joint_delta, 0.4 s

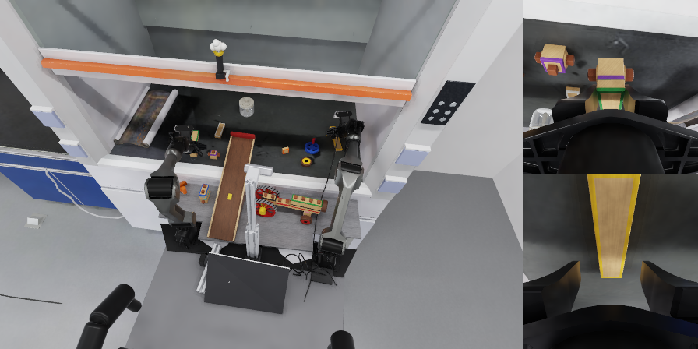R joints -5 134 -122 16 51 -27, 595 -310 50, 57 15 -81, -26 97 0, 58. L joints 12 77 -50 -2 32 3, 339 362 92, 59 10 -80, -17 99 0, 31. Camera -461 -101 1108, 57 10 -82, 17 -98 1

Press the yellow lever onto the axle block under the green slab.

R504518488498491504501 L500500500500500500484
